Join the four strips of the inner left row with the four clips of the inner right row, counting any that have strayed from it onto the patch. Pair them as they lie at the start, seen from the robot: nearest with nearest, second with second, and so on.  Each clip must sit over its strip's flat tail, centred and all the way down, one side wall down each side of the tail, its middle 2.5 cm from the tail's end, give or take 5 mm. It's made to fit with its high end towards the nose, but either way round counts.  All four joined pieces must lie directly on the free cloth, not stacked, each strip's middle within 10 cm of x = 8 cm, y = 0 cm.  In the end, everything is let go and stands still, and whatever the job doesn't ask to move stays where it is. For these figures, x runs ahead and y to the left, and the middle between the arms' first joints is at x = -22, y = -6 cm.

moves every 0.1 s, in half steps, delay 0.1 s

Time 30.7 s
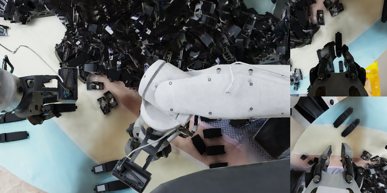C576 R497736277479592468416499554030e586654287 L451741306541591502506500400019e405630249

R549498530504458497500e449394506 L555486449
R549498530504458497500e464434499 L557490449498498500490
R543500526502462496500 L557498449498496500490
R536502519500462498500 L559502449
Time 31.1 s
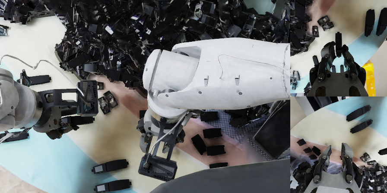C576 R507736281491593464403499524030e577634289 L463737297541591504509500400019e403626246

R534502516498462500500e462464495 L557508447498496498490
R532502516498462500500e453454492 L557514447
R540502521501462496500 L551528450498496500490
R536502519500466498500 L544534459
